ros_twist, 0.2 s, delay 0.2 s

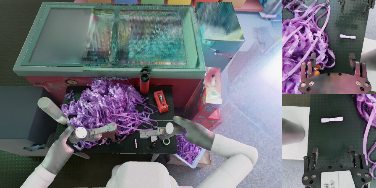R 298 -49 52, -6 51 -86, 99 10 0, 65. L 322 133 108, 21 -71 -67, -96 -27 -1, 69. Camera 52 11 1128, 47 -1 -88, 1 -100 1

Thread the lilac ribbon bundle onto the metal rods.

right_twist: {linear: {x: -0.009, y: 0.072, z: -0.009}, angular: {x: -0.01, y: -0.01, z: 0.06}}
right_gripper: {position: 0.067}
left_twist: {linear: {x: 0.021, y: 0.064, z: 0.035}, angular: {x: -0.04, y: 0.01, z: 0.05}}
left_gripper: {position: 0.069}
